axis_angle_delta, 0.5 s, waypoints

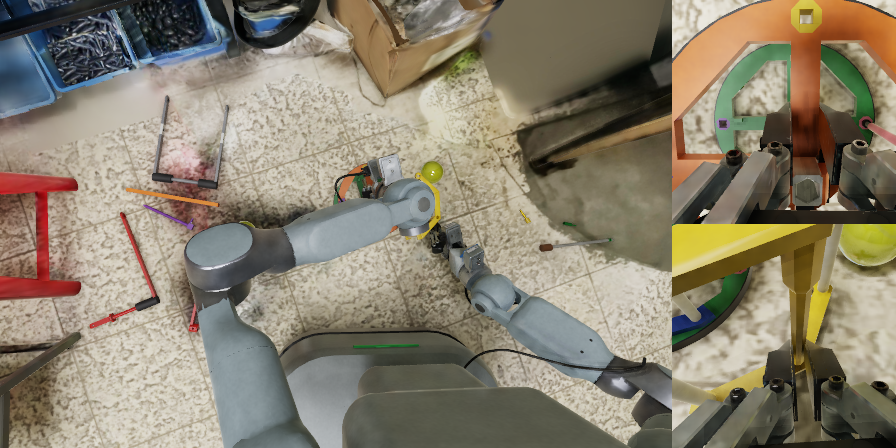R 353 -160 45, 65 29 -71, 41 -91 0, 8. L 435 21 132, 25 7 -97, 29 -96 0, 16. Camera 293 200 1105, 5 -9 -100, -1 -100 9

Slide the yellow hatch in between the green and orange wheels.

right gripper: 0.0
left position: 0.1 -0.5 0.3; rotation: 0.00 0.00 -1.00 8.0; gripper: 0.0
